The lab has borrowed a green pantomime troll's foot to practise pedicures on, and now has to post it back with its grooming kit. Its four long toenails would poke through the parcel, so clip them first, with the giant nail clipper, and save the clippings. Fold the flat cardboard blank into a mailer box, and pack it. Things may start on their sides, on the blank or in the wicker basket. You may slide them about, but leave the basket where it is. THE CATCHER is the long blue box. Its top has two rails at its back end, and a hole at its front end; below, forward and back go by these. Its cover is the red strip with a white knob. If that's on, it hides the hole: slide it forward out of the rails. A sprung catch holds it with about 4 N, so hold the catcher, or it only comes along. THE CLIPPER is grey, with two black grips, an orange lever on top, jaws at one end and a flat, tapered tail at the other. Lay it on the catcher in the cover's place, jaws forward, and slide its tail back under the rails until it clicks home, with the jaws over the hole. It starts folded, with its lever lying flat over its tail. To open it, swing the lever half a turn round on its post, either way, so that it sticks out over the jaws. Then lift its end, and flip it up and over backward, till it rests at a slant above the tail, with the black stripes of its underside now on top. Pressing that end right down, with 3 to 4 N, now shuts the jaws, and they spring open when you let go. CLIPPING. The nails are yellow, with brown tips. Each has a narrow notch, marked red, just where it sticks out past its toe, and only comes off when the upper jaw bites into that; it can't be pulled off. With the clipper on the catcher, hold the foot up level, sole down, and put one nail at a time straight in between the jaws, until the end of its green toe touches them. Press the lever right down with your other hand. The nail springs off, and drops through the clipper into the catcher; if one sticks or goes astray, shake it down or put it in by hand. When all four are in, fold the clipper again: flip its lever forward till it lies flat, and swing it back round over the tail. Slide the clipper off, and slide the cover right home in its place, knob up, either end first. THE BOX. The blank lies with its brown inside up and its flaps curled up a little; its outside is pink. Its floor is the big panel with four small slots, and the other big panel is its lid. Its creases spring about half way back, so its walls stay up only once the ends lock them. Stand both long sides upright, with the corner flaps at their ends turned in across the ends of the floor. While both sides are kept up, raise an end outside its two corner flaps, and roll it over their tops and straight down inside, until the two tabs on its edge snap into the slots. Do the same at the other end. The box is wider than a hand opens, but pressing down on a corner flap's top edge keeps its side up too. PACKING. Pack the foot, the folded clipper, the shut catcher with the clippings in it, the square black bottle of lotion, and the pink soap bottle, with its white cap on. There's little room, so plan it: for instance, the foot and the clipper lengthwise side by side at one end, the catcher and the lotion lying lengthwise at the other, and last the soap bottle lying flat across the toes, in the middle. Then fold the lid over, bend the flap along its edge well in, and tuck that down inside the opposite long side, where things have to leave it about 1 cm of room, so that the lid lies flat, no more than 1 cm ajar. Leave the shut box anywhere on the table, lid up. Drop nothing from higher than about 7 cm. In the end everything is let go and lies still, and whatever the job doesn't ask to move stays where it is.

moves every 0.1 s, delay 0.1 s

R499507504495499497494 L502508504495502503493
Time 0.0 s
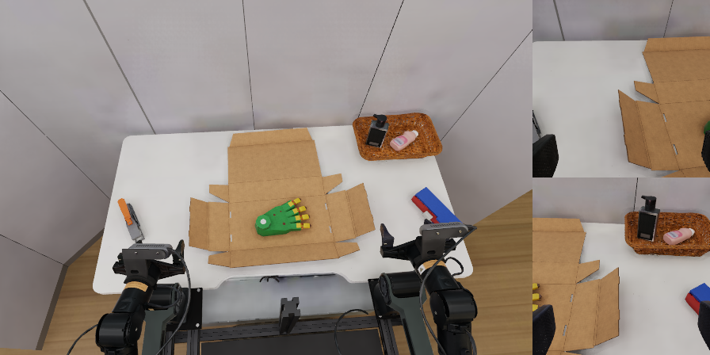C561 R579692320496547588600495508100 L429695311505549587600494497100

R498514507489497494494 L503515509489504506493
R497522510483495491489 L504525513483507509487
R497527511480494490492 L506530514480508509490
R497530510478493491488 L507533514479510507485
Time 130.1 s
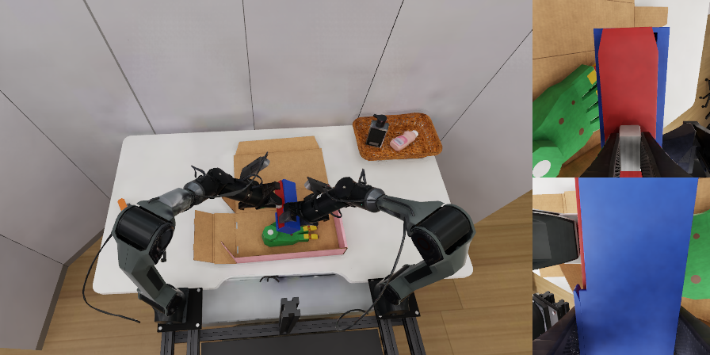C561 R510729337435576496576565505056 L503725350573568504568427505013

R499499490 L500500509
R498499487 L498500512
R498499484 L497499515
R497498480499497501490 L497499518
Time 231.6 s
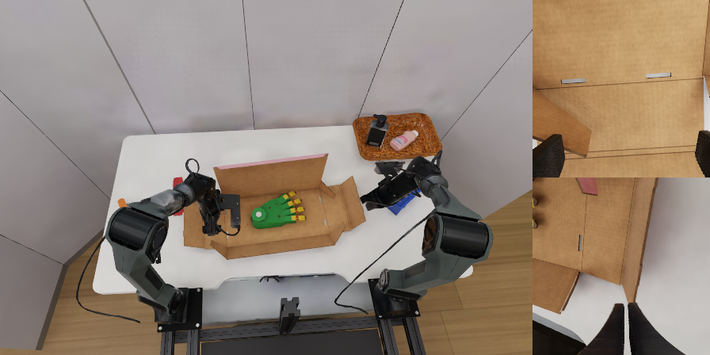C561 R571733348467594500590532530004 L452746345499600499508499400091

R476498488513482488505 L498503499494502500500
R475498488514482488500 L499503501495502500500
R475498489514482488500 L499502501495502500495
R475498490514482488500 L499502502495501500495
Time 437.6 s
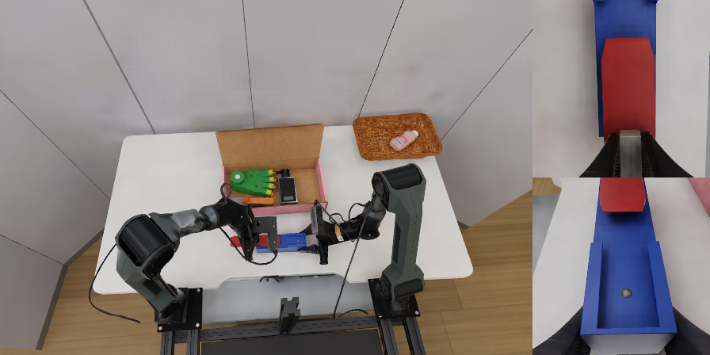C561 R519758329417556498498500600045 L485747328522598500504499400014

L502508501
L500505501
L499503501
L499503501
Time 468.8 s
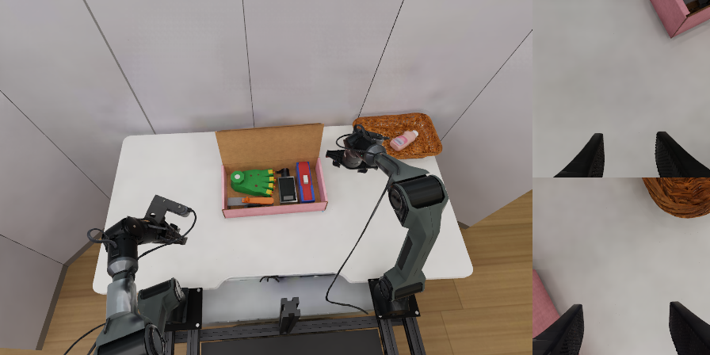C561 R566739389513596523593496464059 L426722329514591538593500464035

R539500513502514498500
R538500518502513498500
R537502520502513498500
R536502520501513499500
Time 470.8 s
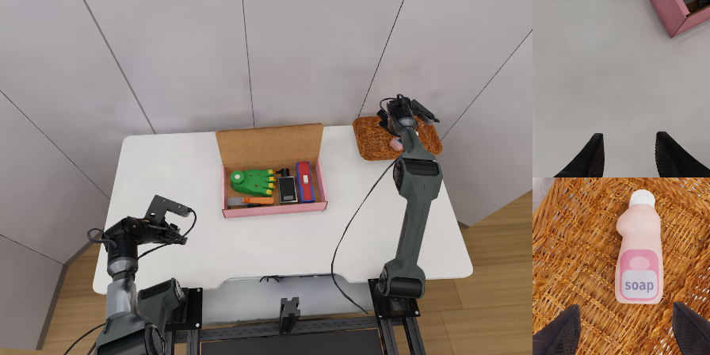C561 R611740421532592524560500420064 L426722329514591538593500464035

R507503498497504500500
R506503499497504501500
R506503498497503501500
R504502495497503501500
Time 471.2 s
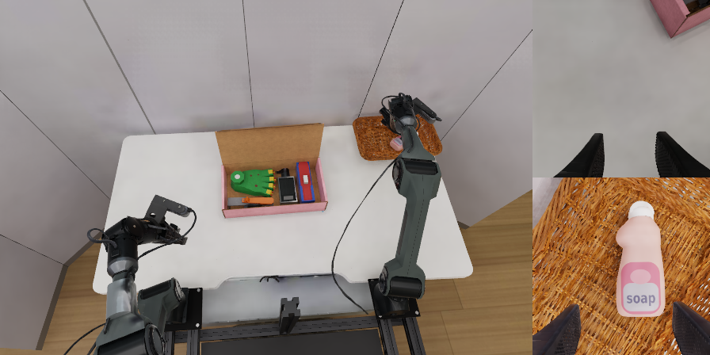C561 R614740423533591524557501418064 L426722329514591538593500464035

R501502494497502501500
R499503494497501501500
R499503494497501501500
R499503494497501501500
R499503493497501501500
R499503493497501501500
R499503493497501501500
R499503493497501501500
R499503493496501501500
R499503493497501501500
R499503493497501501500
R499503493497501501500
R499503492496501501500
R499503492496501501500
R499503492497501501500
R499503493497501501500
R499503493497501501500
R499503493497501501500
R499503493497501501500
R499503493497501501500
R499503493497501501500
R499503493497501501500
R499503493497501501500
R499502495
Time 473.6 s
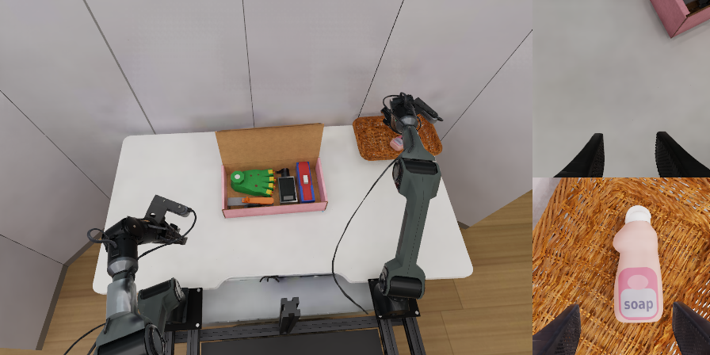C561 R615740423533592523556500417064 L426722329514591538593500464035

R499501497
R499500498
R499500498
hold
R503505499
R507510500
R513520500
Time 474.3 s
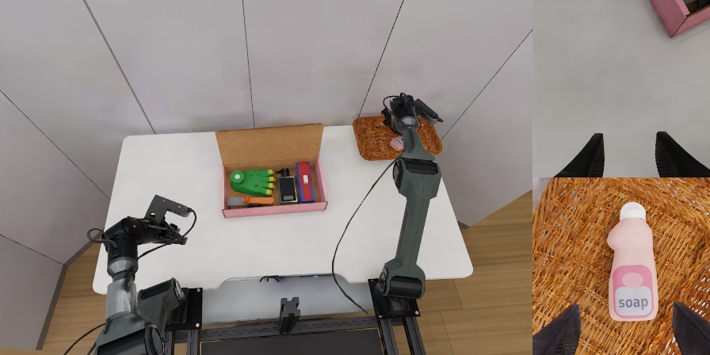C561 R615741422533592521556499417064 L426722329514591538593500464035

R515526501
R513523503
R509521504
R506518506501499500500
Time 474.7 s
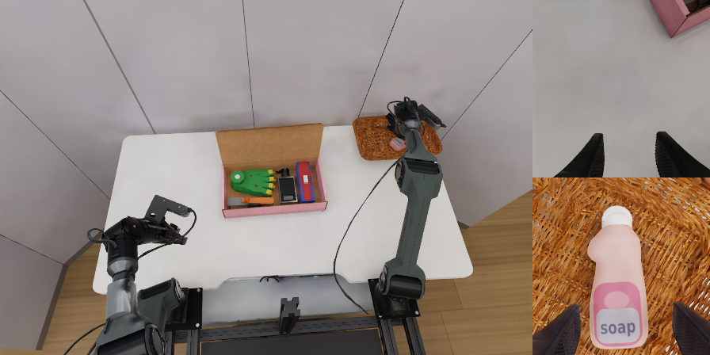C561 R620748421533592519554498416064 L426722329514591538593500464035

R504516507
R504513507
R504508508
R504505508
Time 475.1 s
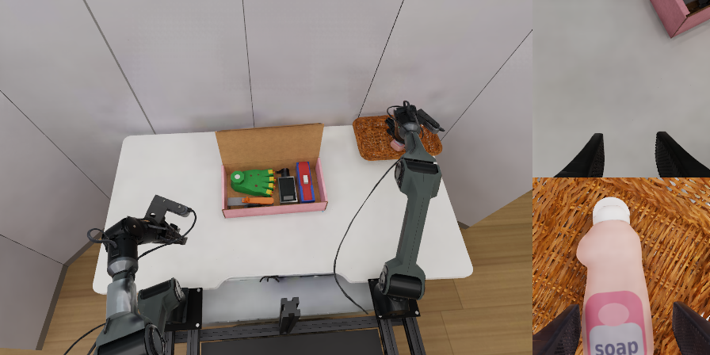C561 R622753421533593518554497416064 L426722329514591538593500464035

R504504508
R503505509
R504506508
R503504507
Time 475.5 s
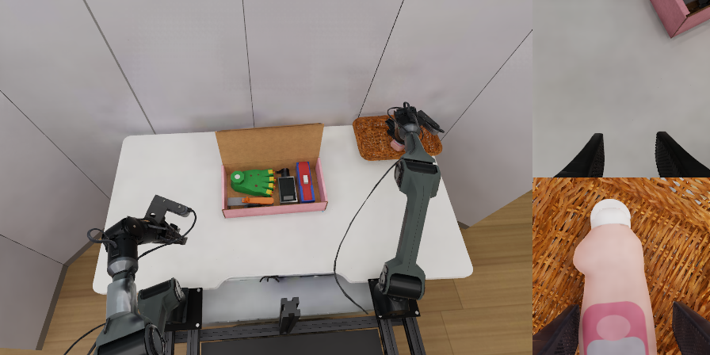C561 R623756422533593518554497416064 L426722329514591538593500464035

R502501507
R501499507
R501498507
R500498506
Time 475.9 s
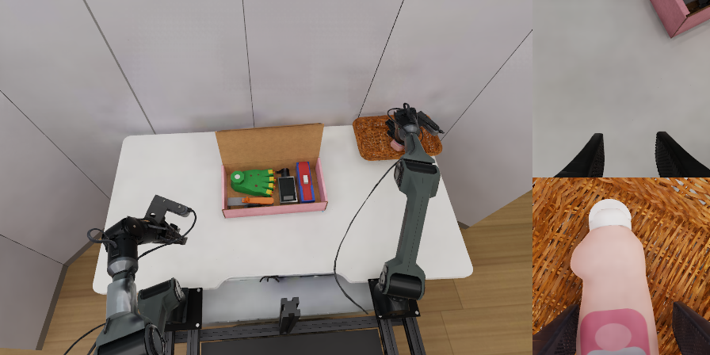C561 R623757422533593518554497416064 L426722329514591538593500464035

R500498506
R500498506
R500498506
R500498505
R500499505
R500499505
R500499505
R500499505
R500499505
R500499505
R500499505
R500499505
R500499505
R500498505
R500499503
R500499503
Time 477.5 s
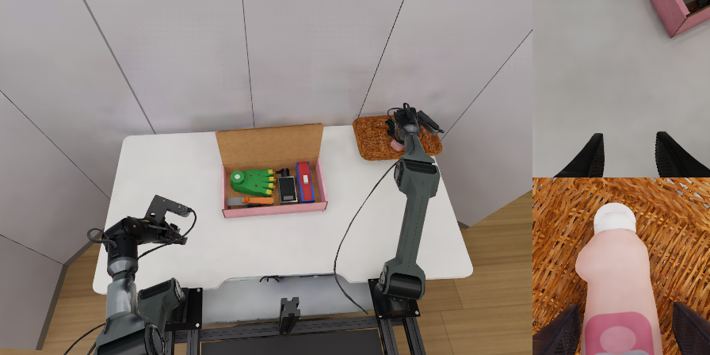C561 R623757423533592519554498416064 L426722329514591538593500464035

R500499502
R500499502
R500499502
R500499502
R500499502
R500499502500500500460
R500499502500500500460
R500500500500500500460
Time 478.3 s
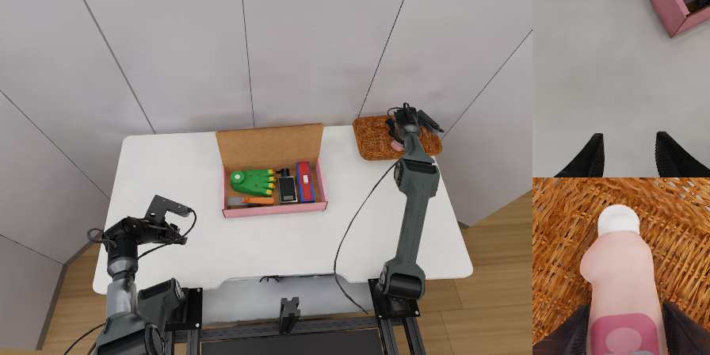C561 R623757424533592520555499416047 L426722329514591538593500464035

R499500499500500500460
R499500499499500500460
R499500499499500501460
hold
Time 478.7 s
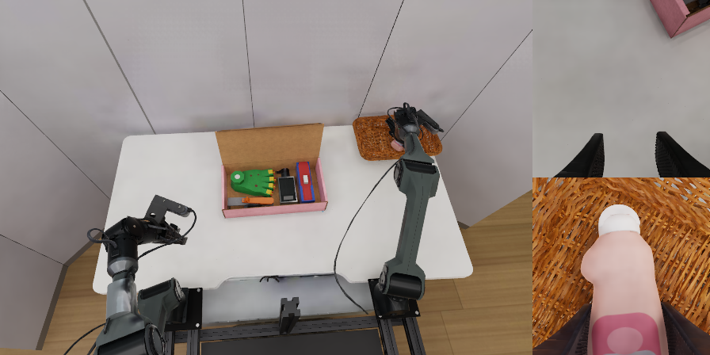C561 R623757424533592520555499416045 L426722329514591538593500464035

R499500498
R499500497
R499500497
R499500497
R499500497
R499500497
R499500497
R499500498
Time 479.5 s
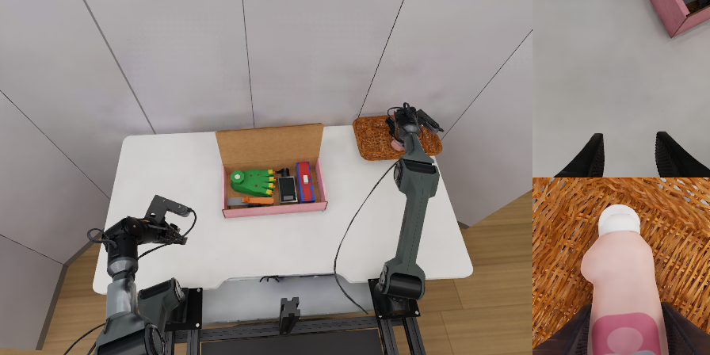C561 R624757425533592521555499417045 L426722329514591538593500464035

hold
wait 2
R499490499
R500481499
R495463498501499499490
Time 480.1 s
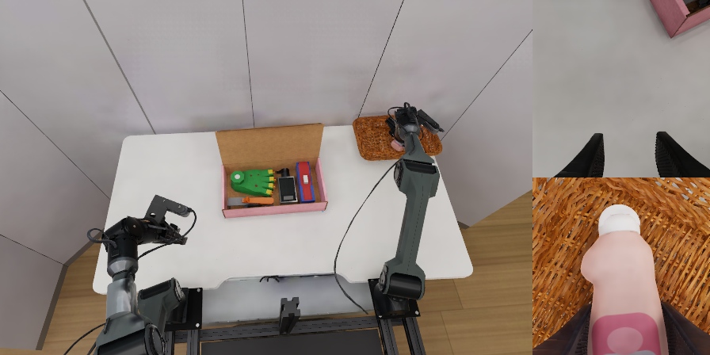C561 R623756424532593519555498416045 L426722329514591538593500464035

R492448499502497499490
R479442495502494499490
R466446490501491499490
R457462485500489500490
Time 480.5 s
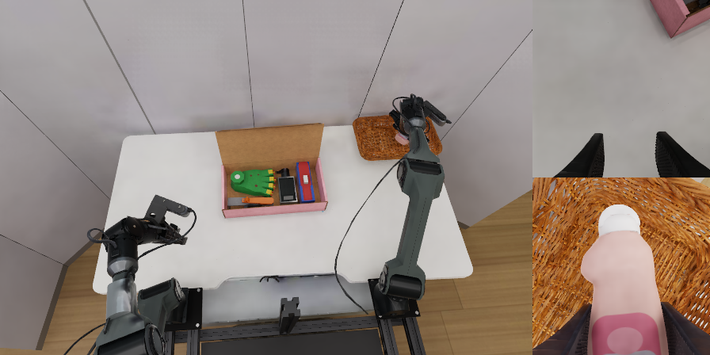C561 R621741422532592521557499418045 L426722329514591538593500464035

R456475483500488500490
R460484483501489500490
R462490484503489500490
R462493483503489499490
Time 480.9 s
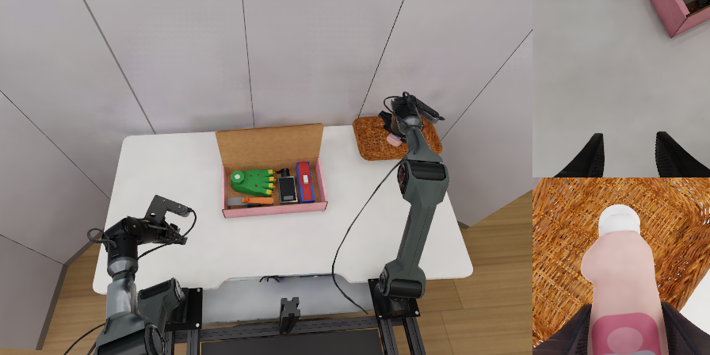C561 R608733413529593521566497425045 L426722329514591538593500464035

R461494483504489499490
R472495490504491499490
R473495490504491499490
R471495487504491499490
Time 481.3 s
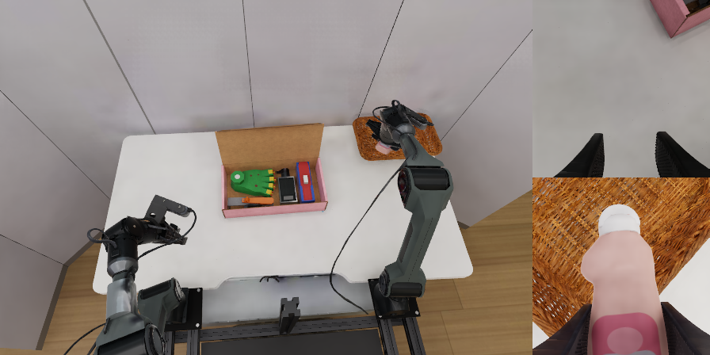C561 R597732406526594524573498432045 L426722329514591538593500464035

R465496482503490498490
R472496489504492499490
R472496489504491499490
R469496486504491499490
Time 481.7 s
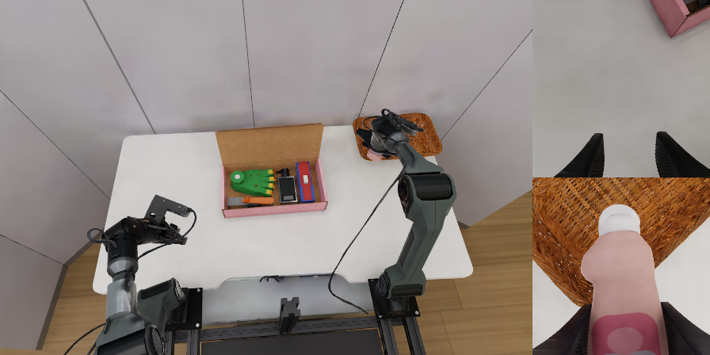C561 R588731399523593527579498439045 L426722329514591538593500464035

R464496482503489499490
R472496488503492499490
R471497490503491499490
R467497489504490499490
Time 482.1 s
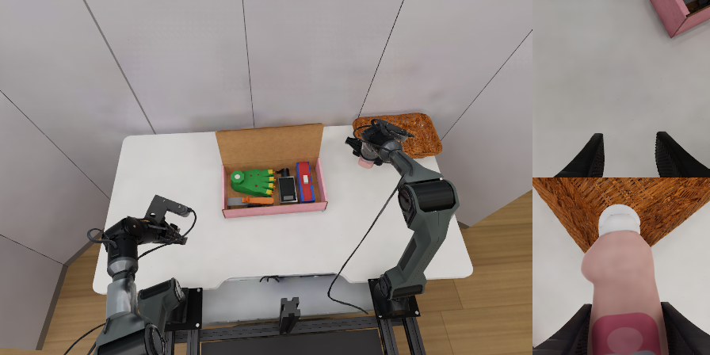C561 R579731392521593529584498446045 L426722329514591538593500464035

R461498486503489500490
R471497492503492500490
R469497496503491500490
R464498497503489500490
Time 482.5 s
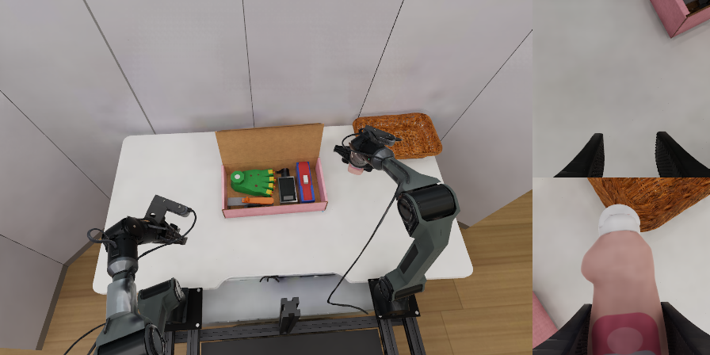C561 R569731387518593531589498454045 L426722329514591538593500464035

R457498495503487500490
R468498497503491500490
R468498500503491500490
R463498501503490500490
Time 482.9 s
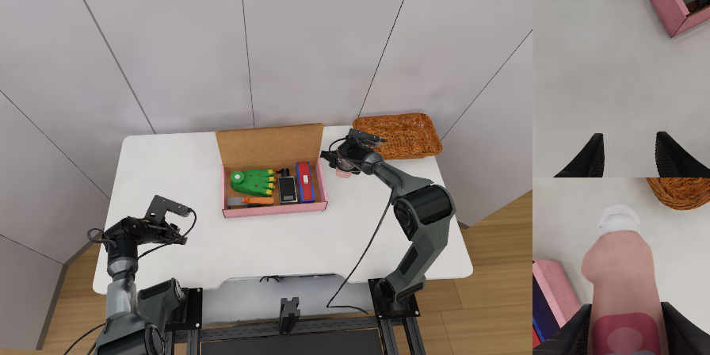C561 R558731384515593533593498464045 L426722329514591538593500464035

R455498501503488500490
R465498503503490500490
R465499503502490500490
R462500503502489500490
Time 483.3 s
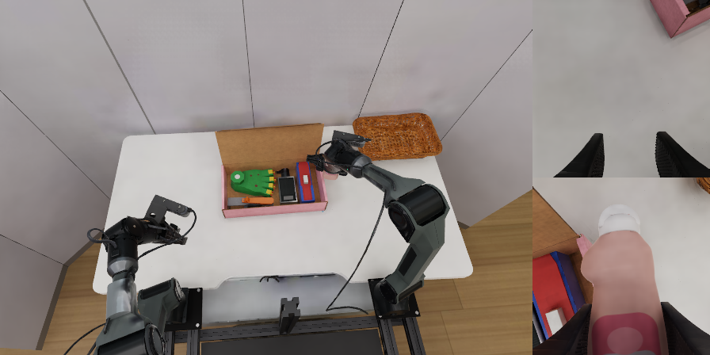C561 R546730383510593536597499474045 L426722329514591538593500464035

R455500502502488499490
R466501501501490499490
R466502499501490499490
R463503499501489499490
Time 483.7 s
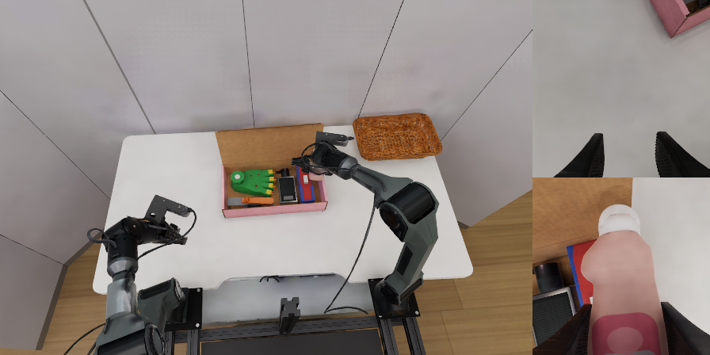C561 R534730383506592538599500484045 L426722329514591538593500464035

R456505498501488499490
R466504498501490499490
R471508497501492499490
R475511496500493499490
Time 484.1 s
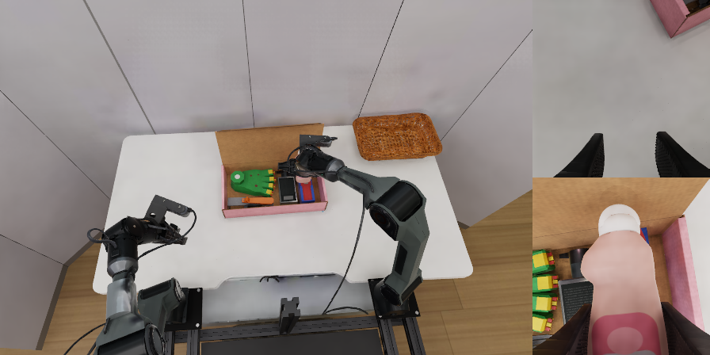C561 R523731382502592538600500495045 L426722329514591538593500464035

R476512497501493500490
R479510497501494500490
R481507499502495501490
R483506501502495501490
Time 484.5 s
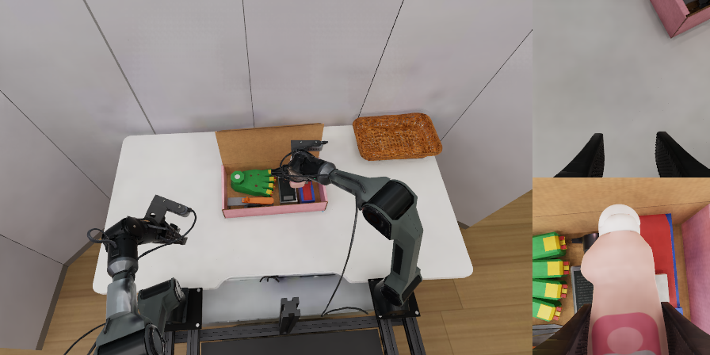C561 R518735379502593536600498500045 L426722329514591538593500464035

R484505502503496501490
R485505502503496501490
R486505502503496501490
R486505502503496501490
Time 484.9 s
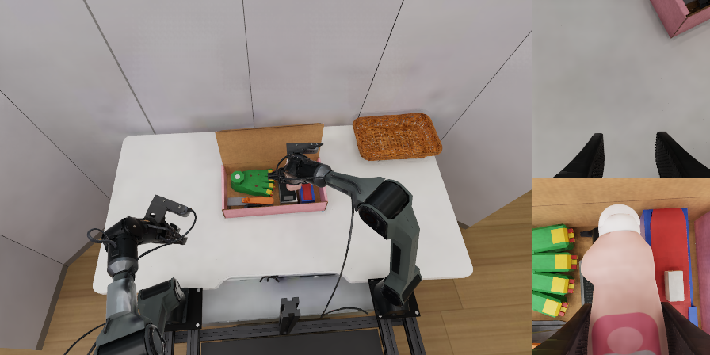C561 R515738378501593536600498503045 L426722329514591538593500464035

R486505501503496501490
R488504501502497501490
R490502502502498502490
R492501503502498501490
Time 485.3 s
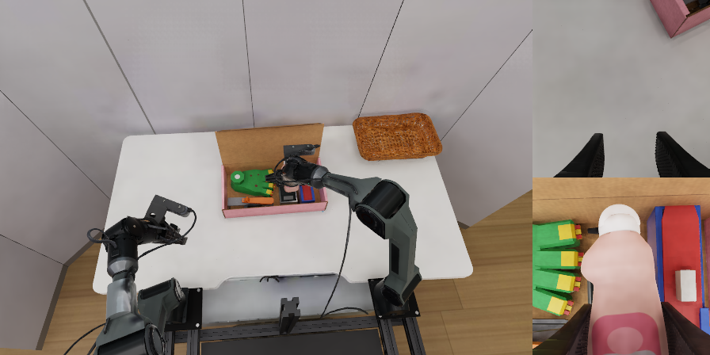C561 R514739378500593537600498505045 L426722329514591538593500464035

R493500503502498501490
R493500503502498502490
R493500503503498502490
R493500503502499502490
R494500502
R494500502
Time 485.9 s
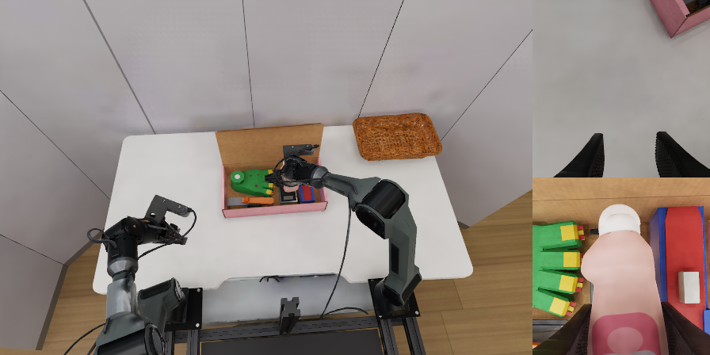C561 R513739378499593537600498505045 L426722329514591538593500464035

R494500502
R494500502
R494500502
R495500502
R495500502
R495500502
R496499501
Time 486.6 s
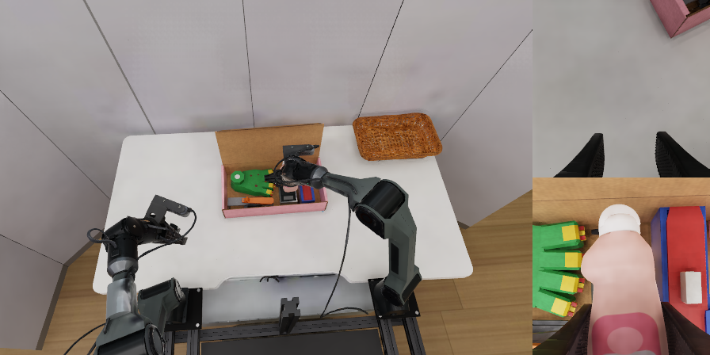C561 R513739378499593537600499505045 L426722329514591538593500464035

R496499501
R496499502
R497499502
R497499502
R497499502
R497499502
R497499501
R497499501
R498500501
hold
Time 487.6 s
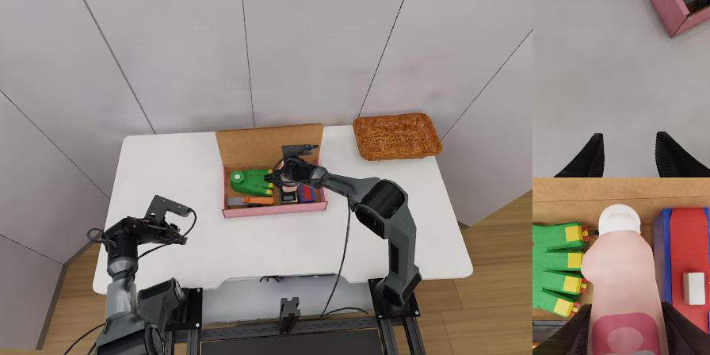C561 R512739378498593538600499506045 L426722329514591538593500464035

hold
R497502505
R496505508501499500490
R497509508
R499512507
R501516505
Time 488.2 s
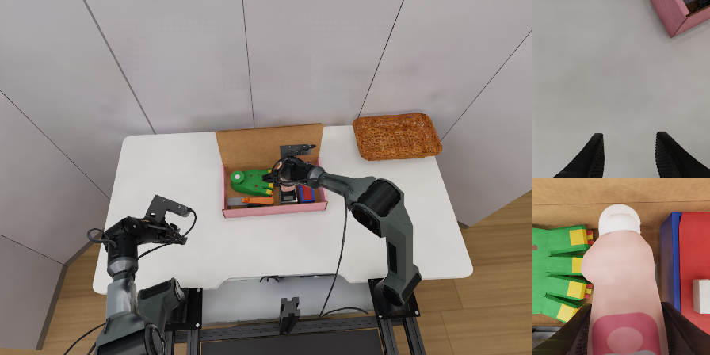C561 R510741379498592538600499507045 L426722329514591538593500464035

R502518504
R502518502
R504518500
R505516500
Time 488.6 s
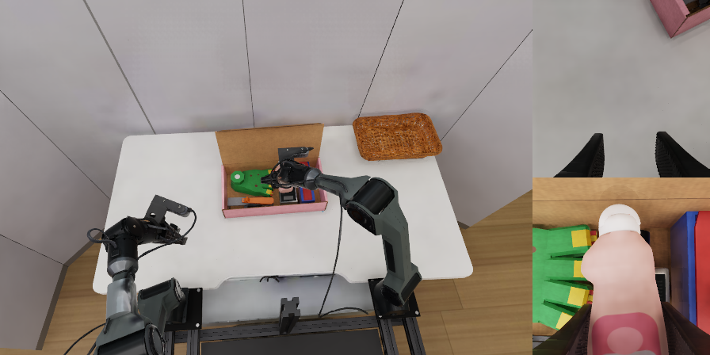C561 R509746380497592539600500508045 L426722329514591538593500464035

R505514500
R505511499
R506511499
R506512499
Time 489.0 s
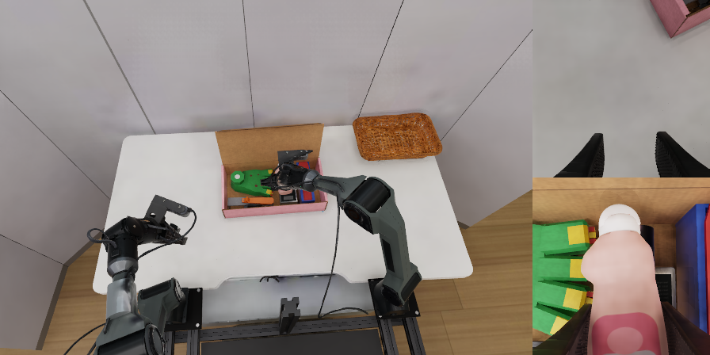C561 R509750380497592539600500508045 L426722329514591538593500464035

R506512499
R506509499
R506506499
R506504499
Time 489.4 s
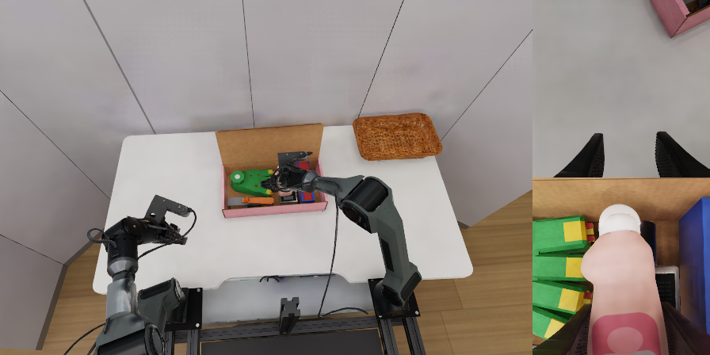C561 R509752380497592539600500508045 L426722329514591538593500464035

R506504499
R505503500
R504502500
R503502499
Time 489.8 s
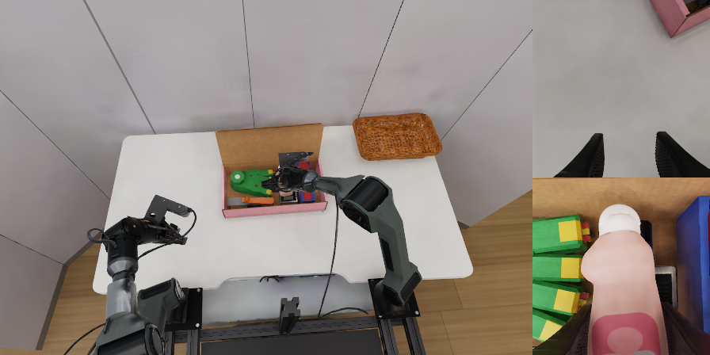C561 R510752380497592539600500507045 L426722329514591538593500464035

R502502499
R502502499
R502502499
R502502499
R502502499
R502501499
R502501499
R502502499
R502501499
R502501499
R502501499
R502501499
R502501499
R502501499
R502501499
R502501499
R502501499
R501501499
R501501499499500499514 L501491502501501500500
R501501499499500499507 L503481504503502501500
L506469506505503501500
